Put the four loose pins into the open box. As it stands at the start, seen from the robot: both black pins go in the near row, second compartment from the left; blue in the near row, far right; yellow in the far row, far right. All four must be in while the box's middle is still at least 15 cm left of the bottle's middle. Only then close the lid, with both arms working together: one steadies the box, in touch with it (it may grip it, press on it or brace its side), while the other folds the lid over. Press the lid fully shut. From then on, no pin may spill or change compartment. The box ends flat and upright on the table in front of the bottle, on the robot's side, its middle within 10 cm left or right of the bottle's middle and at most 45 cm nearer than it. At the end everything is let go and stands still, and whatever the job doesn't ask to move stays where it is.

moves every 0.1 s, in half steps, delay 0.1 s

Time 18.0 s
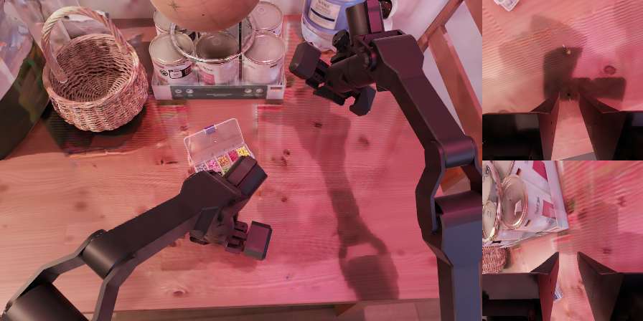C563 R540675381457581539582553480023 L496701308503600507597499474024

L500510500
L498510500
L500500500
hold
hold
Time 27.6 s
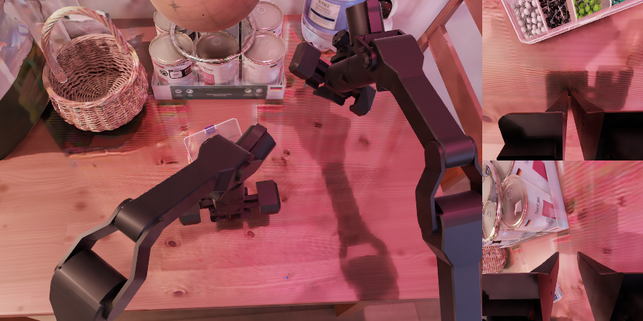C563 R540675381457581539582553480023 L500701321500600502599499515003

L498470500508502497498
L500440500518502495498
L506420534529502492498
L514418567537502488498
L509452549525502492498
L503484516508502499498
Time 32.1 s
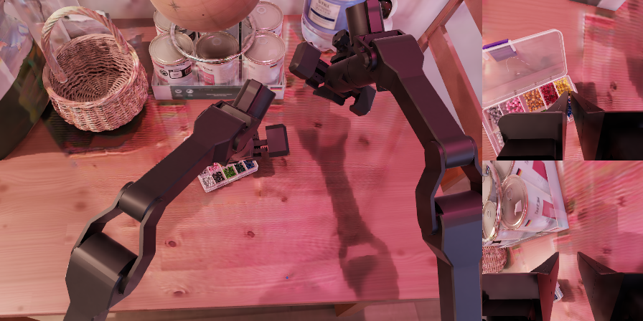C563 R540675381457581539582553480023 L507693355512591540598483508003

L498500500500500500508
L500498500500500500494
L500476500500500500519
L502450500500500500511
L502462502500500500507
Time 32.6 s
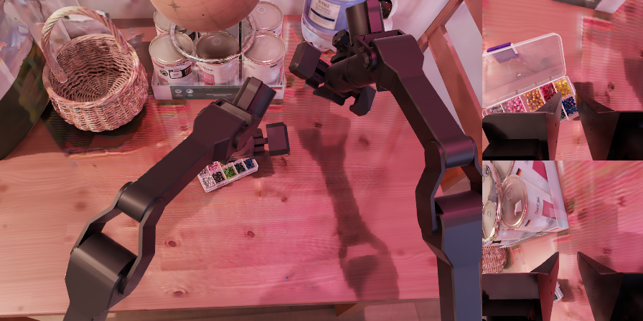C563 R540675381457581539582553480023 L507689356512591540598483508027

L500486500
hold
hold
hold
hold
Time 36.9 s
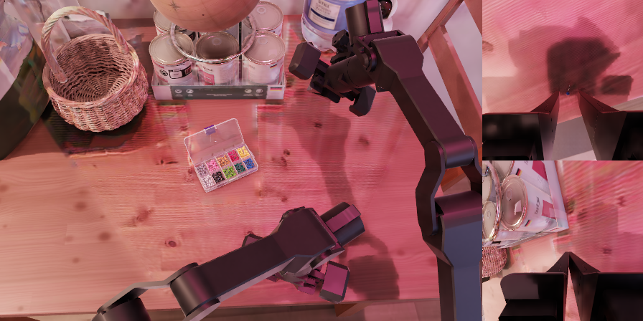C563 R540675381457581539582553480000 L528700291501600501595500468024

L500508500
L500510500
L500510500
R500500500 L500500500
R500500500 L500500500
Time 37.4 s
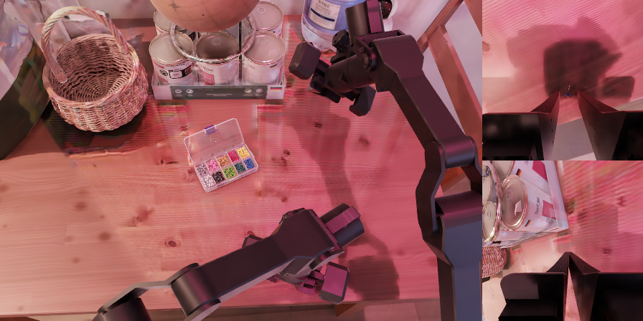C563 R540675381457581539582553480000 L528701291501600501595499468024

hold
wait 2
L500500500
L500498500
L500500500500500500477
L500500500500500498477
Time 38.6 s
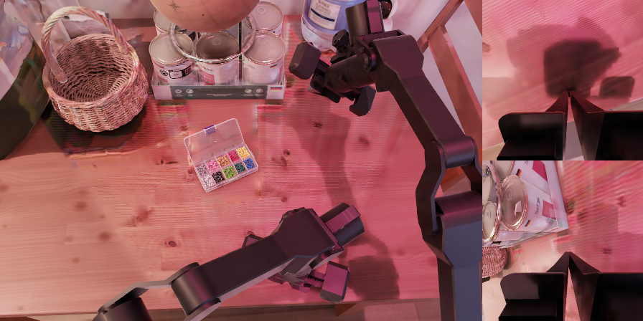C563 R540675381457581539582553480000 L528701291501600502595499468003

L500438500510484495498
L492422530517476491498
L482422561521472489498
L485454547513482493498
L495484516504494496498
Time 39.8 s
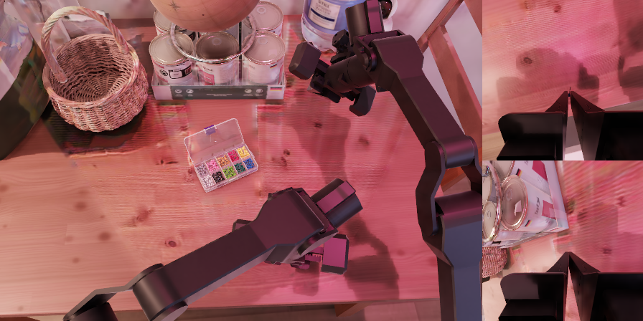C563 R540675381457581539582553480000 L526686300507599515599495485003

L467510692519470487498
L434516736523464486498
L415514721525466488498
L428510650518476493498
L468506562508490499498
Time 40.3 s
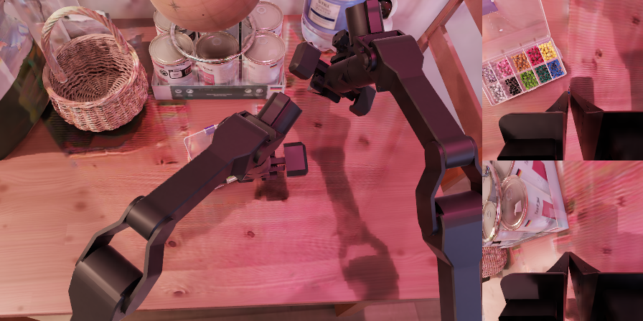C563 R540675381457581539582553480000 L510690348510593534599486510001

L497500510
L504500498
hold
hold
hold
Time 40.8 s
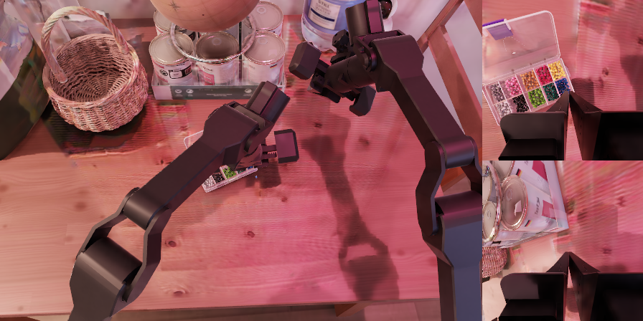C563 R540675381457581539582553480000 L510690349510593535598486510001

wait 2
L500498498
L496498498502502500499
L492496495504502500499
L490492495508504501499
L486490493510504503499
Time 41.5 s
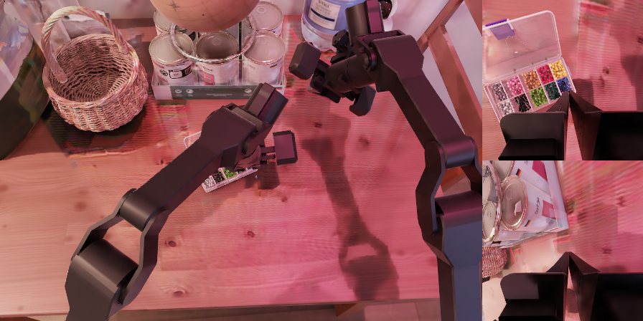C563 R540675381457581539582553480000 L509689348510592537599486509001

L481490489512504503499
L477488484512504503499
L473490480514506503499
L468490476514506503499
L466490472516506505499
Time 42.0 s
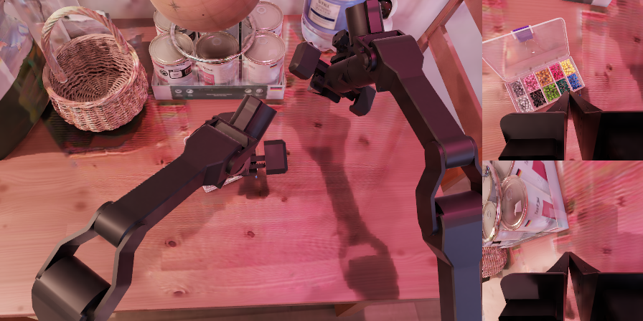C563 R540675381457581539582553480000 L503686344510588547599487502001

L462492467516504505499
L456494465518504505499
L455498459518504505499
L453500455516506505499
L451502455516504505499
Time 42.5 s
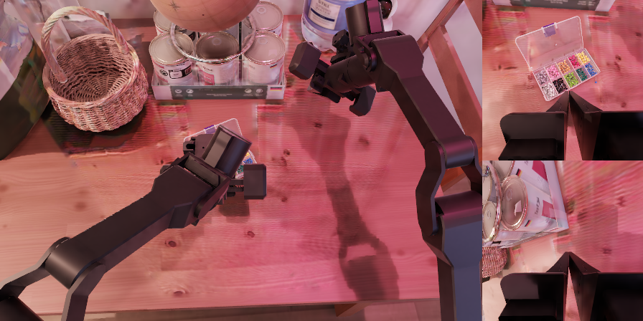C563 R540675381457581539582553480000 L493684334509581558600491497001

L451506453516504505499
L451508453516502505499
L455508455514502505499
L457510457512502505499
L461510459512502505499
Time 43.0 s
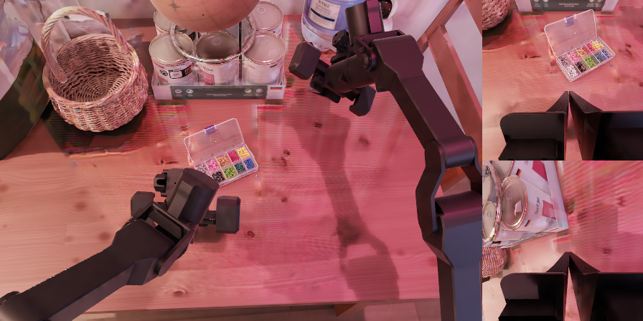C563 R540675381457581539582553480000 L481685323508573568600496493001

L466508466510502503499
L472506472508500503499
L481506479506500502499
L487504489
L496502496
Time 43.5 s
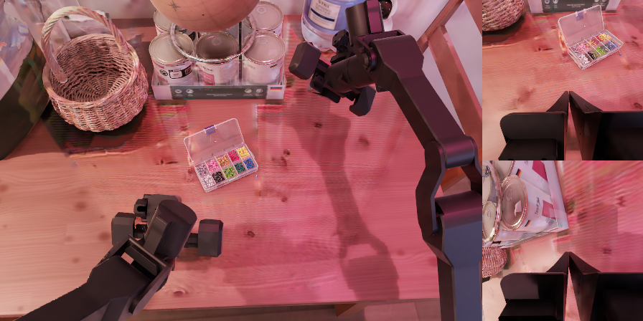C563 R540675381457581539582553480000 L475687316507569572600499492001

hold
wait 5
R483512487499494492500
R439544448494476476500
R395578395489454453500
R378596354488436437500
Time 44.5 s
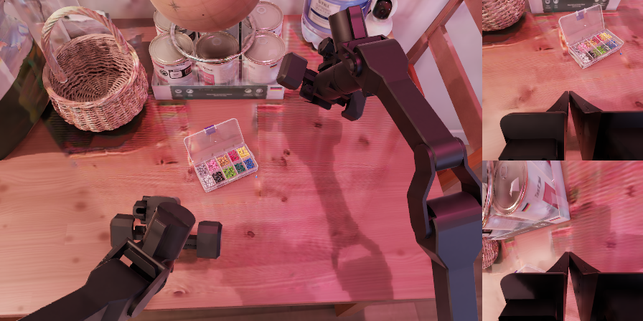C563 R529683371465589529592539492000 L475687316507569572600499492001

R393588338490430433500
R427568357492436441500
R462540407497456460500
R489516461499482482500
R500502494
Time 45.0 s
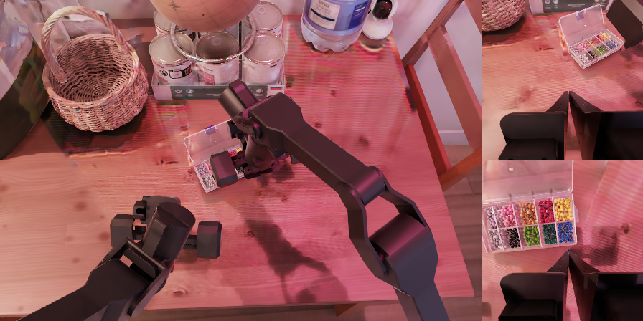C563 R513696341494599514594501535000 L475687316507569572600499492001

R504498502
hold
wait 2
R500504500500500500521 L500500500500500500540
R500506502500500500521 L500500500500502500540
R500510498498498500517 L498500500500500500540
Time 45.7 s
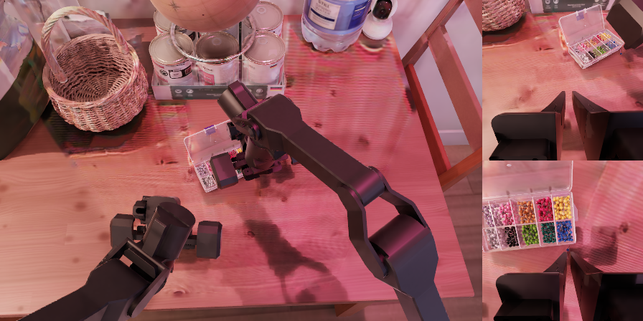C563 R513696342494599515594501534023 L475687316507569572600499492031

R502510500 L500500498500500500540
R500510502 L502498500500500500537
R500510502 L500498500500500500526
R498510500 L502498502
R498510500
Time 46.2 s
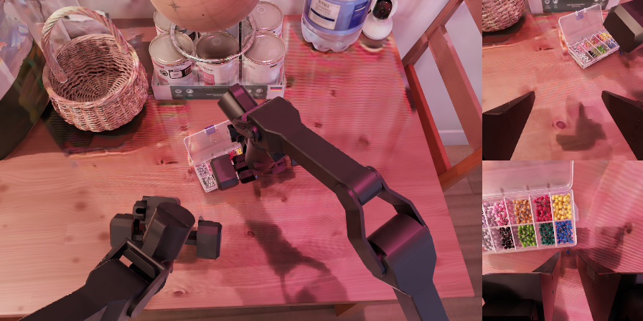C563 R513699342494599514594500534021 L475686316507569572600499491086

R498510500
R500510500
R502510500
R498510500
R498510500
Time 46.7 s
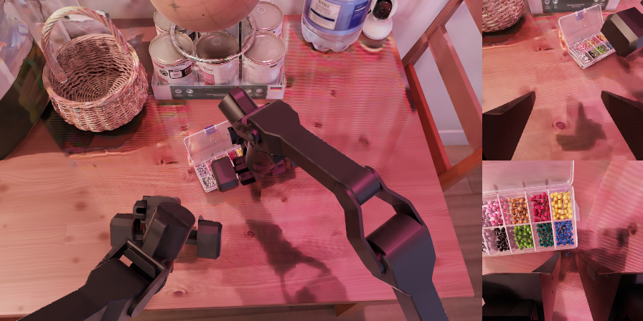C563 R513701342494599514594500534021 L475686316507569572600499492086

R500510500
R500508500
R500510500
R500500500
R500500500
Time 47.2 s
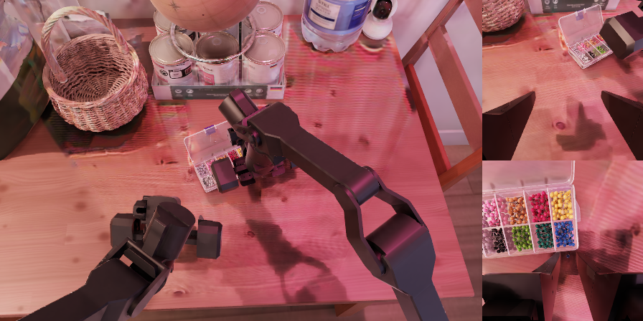C563 R513702342494599514594501535021 L475686316507569572600499492086

hold
hold
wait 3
R500498500
R500498500502500500479
R500500500502500500479
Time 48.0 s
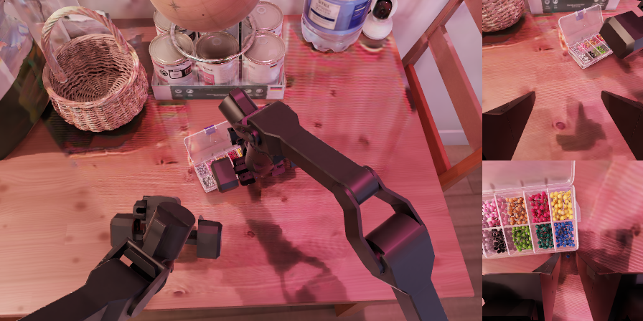C563 R514702343494599514594500534008 L475686316507569572600499492086

R500500498500500500493
hold
hold
hold
R500464496504498504498
R503430492509496509498
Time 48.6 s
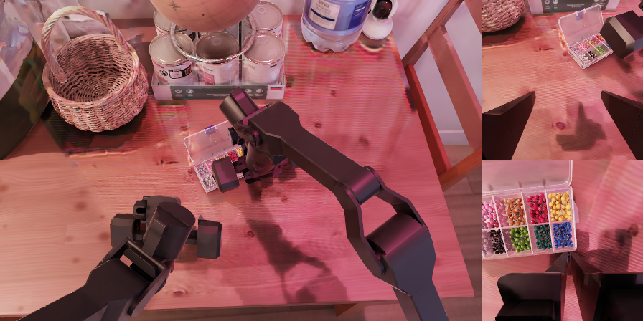C563 R514700342494599515594501535003 L475686316507569572600499492086

R496424506511496511498
R487436521511498509498
R491466517506500504498
R498490504
hold
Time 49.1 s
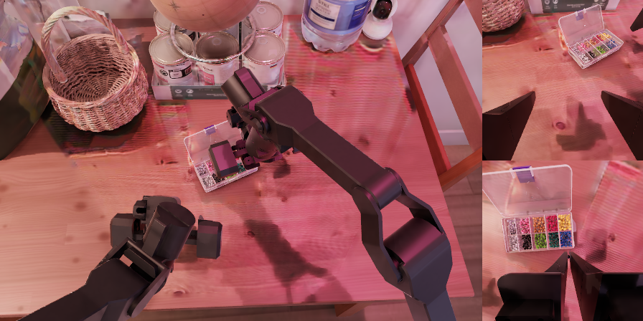C563 R512688345487597522593504537003 L475686316507569572600499492086

hold
hold
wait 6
R495512510
R488538523
R486548525
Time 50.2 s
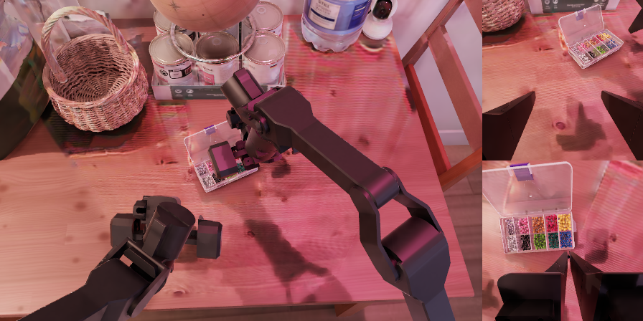C563 R511691347487597522593504536003 L475686316507569572600499492086

R491528513
R498504506
hold
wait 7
R500500502500498500514
R500502500500498498508
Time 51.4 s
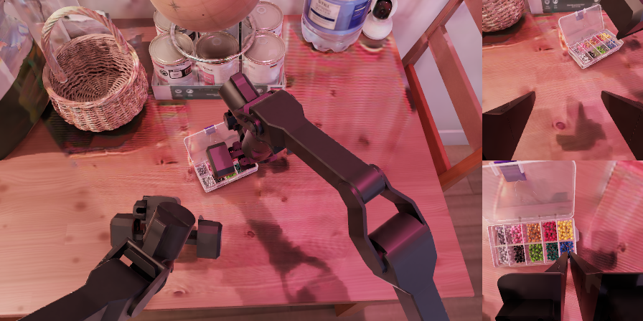C563 R510695348487597522593504537003 L475686316507569572600499492086

R500500500500500500508
R500502498498500500495
R502474500
R500446500
R494428502501510514490
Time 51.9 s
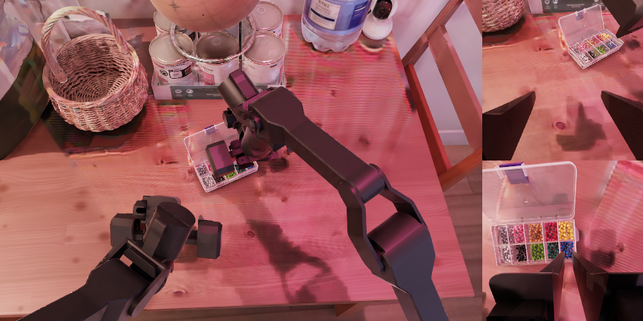C563 R510690349488597521593504537010 L475686316507569572600499492086

R492426503498520526490
R494460502497516518500
R498484502500506506500
hold
R502504498
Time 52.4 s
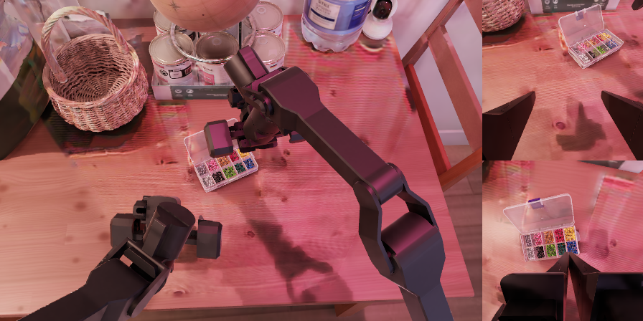C563 R508680349479595522595514528000 L475686316507569572600499492086

hold
hold
hold
hold
R493502508502504504500
R475506520501512514500
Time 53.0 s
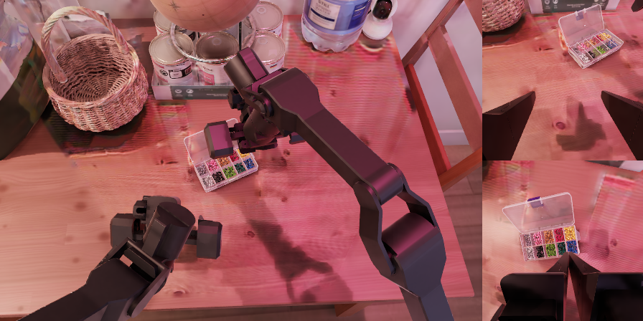C563 R508681349479595523595515528000 L475686316507569572600499492086

R451508539504524528500
R434508554503534542500
R426506563503538550500
R424502563498538554500
R428498557496534554500
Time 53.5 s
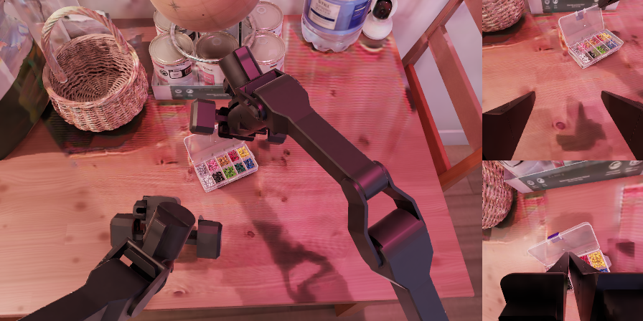C563 R493683363456583535589546502000 L475686316507569572600499492086

R437494548495528550500
R454494535495520540500
R471494520496512526500
R489496507497504510500
hold
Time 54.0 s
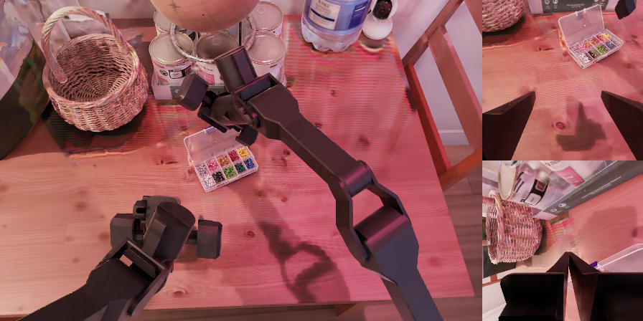C563 R482683370441569541571569486000 L475686316507569572600499492086

hold
hold
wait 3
L507502511
L526506538
L545512571
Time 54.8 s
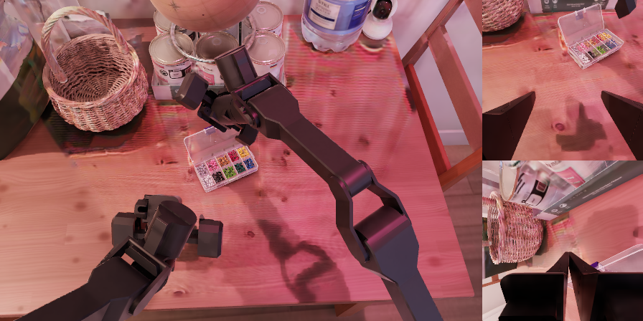C563 R482683370441569541571569486000 L477687319507569572600499492086

L556520588
L551528580
L532524554
L514512525
L504502506
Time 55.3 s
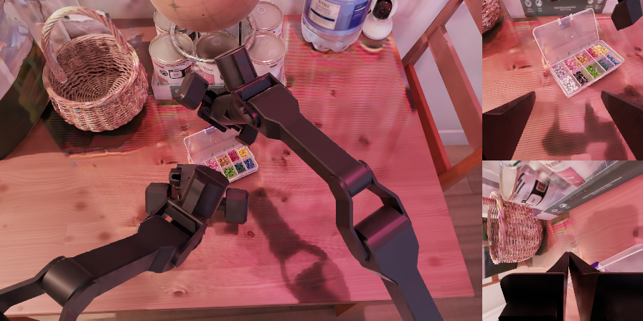C563 R482683370441569541571569486000 L487693334506569572600499492086

hold
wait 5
R496508504 L500510502
R493518508 L497518508
R495522510 L497522510
R495518510 L497522510
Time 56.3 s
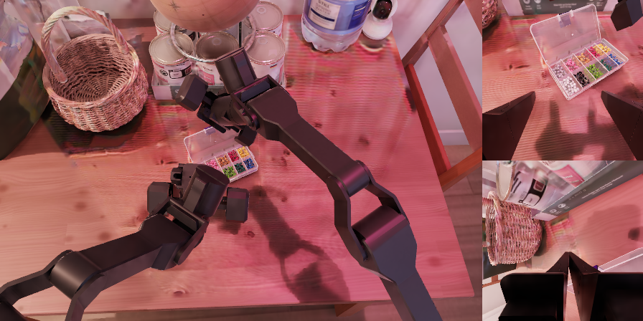C563 R482686371441569541571569486000 L487696335507569572600499492086

R495518508 L497522510
R496516506 L495520514
R498518504 L495510512
R498516502 L495504512
R502514496 L497498508
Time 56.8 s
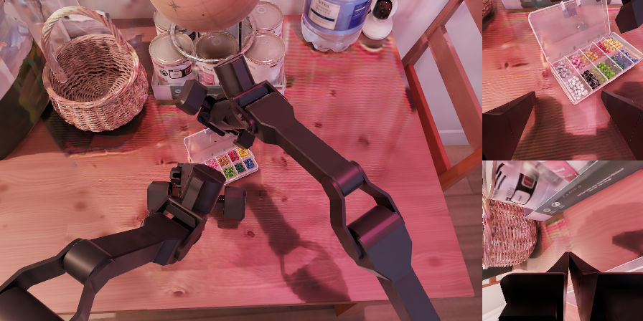C563 R481690372441569541571569486000 L485700338507569572600499492086

R507512492 L500498506
R509502487
R513494481
R514492477 L498500504
R512492477494500496500 L498498504
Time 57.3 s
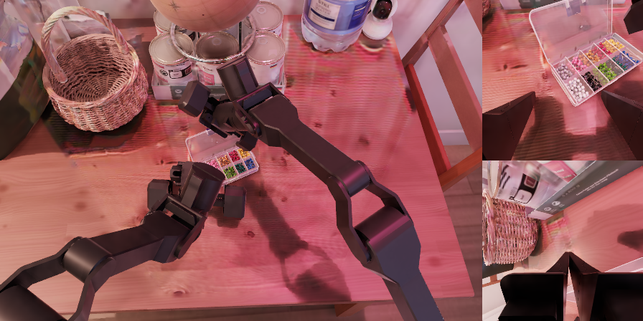C563 R483687369440568542571570487000 L486700338507569572600499491086

R512496477492500495500
R514494477492500495500
R514500473492500493500
R514498473494500494500
R516502473494500496500 L498500502
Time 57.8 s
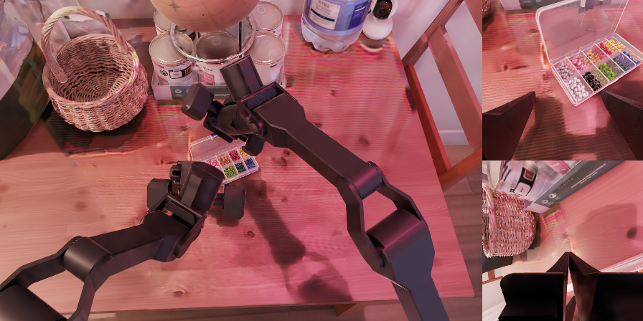C563 R486684363443573538573566484000 L485700339507569572600499491086

R514502473494500496500
R518506477494502496500
R519506479494500496500
R519510479494500496500
R517510479
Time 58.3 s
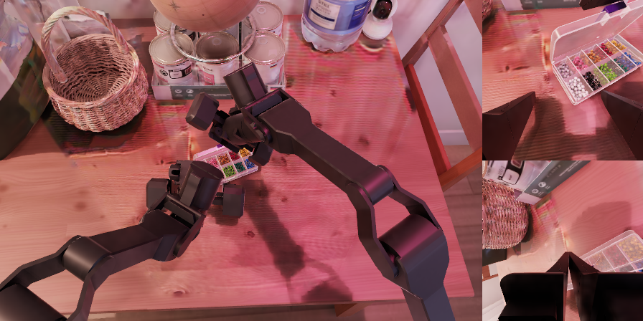C563 R490685357446577534576562480000 L485699339507569572600499492086

R517512479496500496500 L500500502
R517510479496500496500
R519510479496500496500
R517508479496500498500
R517508481494500498500
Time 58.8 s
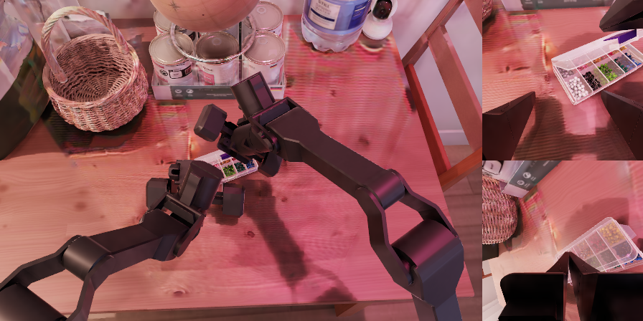C563 R495688352448579532578559478000 L485699339507569572600499492086

R517512483494500496500
R511508489 L500500500
R509508491
R511510491498500498500 L500500502
R513512491
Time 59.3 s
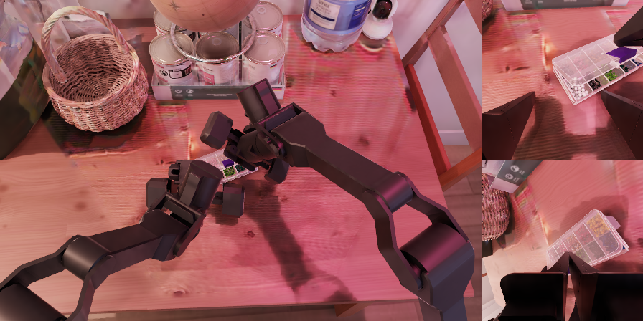C563 R498690348450581529579557477000 L485699339507569572600499492086

R506506494
R504506496
R506510496
R506512494
R504510494
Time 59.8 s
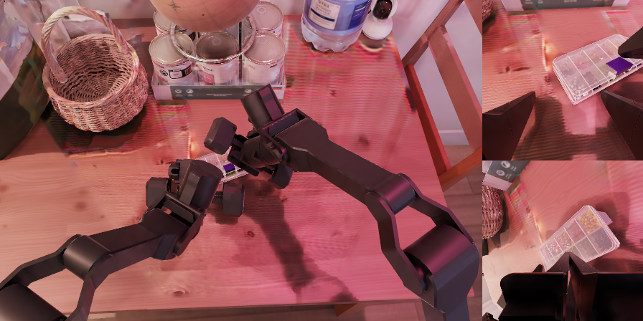C563 R500692347450582529579556476000 L485699340507569572600499492086

R502506496
R502506498
R502508496
R502508496
R500508496
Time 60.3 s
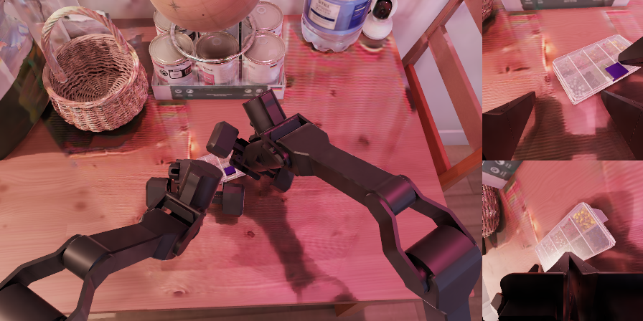C563 R500694346450582529579556476000 L485699340507569572600499492086

R502508498
R502508498
R502504498
R500504500
R500508498 L498500500
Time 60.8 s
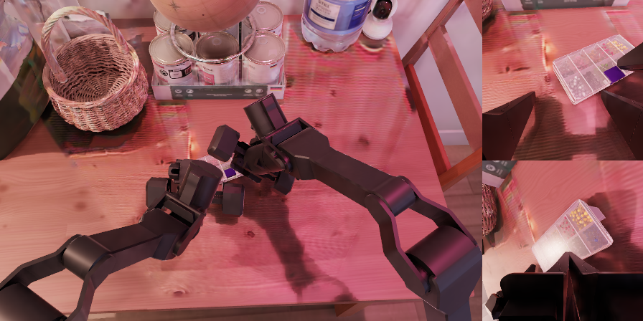C563 R501695345450582529579557477000 L485699340507569572600499492086

R502510498 L500500502
R502512498
R500512496
R502510498
R502508498
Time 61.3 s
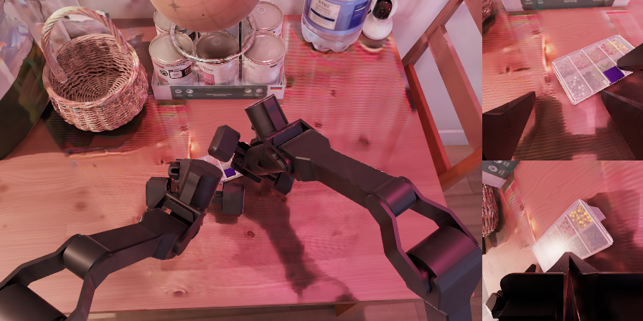C563 R500695345449581530578558477000 L485699340507569572600499492086

R502508498
R502510498
R502510498
R500510496
R502508498
R502510498
R502512498
R500508498
R502510498
R500510496
R500508496
R502510498
R502510496
R502496498492508499500 L503488492
R502482496486514501500 L507472486
R504466502478524505540 L510458469500504500500
R501452510474528506540 L511450457500510500500
R499444514473530508540 L513448451500512500500
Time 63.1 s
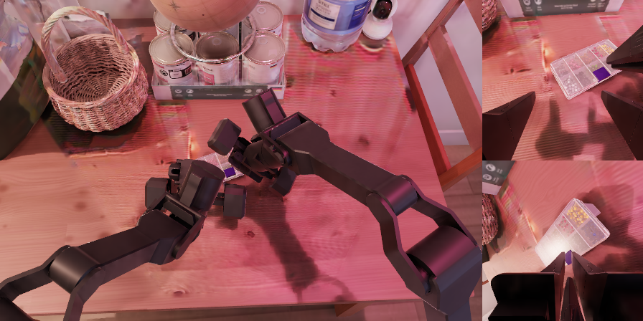C563 R501689346452584526573555459030 L486692335509569572599499489086

R501448512474532506540 L513448453500512500500
R501452510474532506539 L513454453500510500500
R501454512474532506527 L513456455500510498500
R501458512473530508505 L511456455500510500500
R501456510473530508500 L511456455500510500500
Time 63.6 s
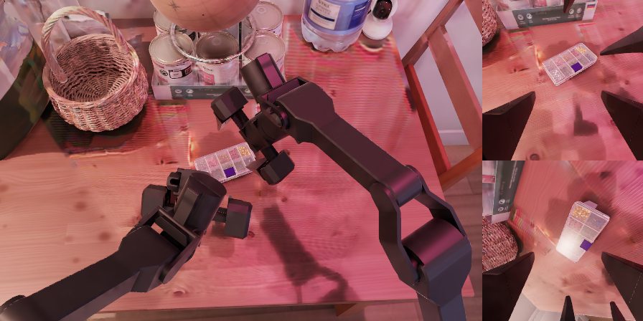C563 R501678349454587520555545430087 L490680323516569571598499480086

R502474506484518505500 L508472474
R500492502494506502500 L503490492
hold
hold
hold
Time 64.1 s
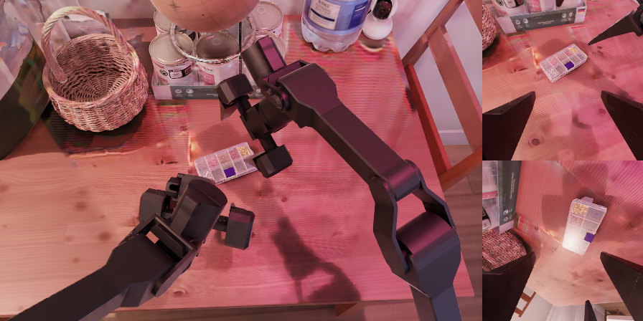C563 R501674350454587517548541422085 L491676320517569570597499477086

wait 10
R500530504492506497500
R497598510477520490500
R497652508465530486500
R500636502469526488500
R500564500486512495500
R500510502
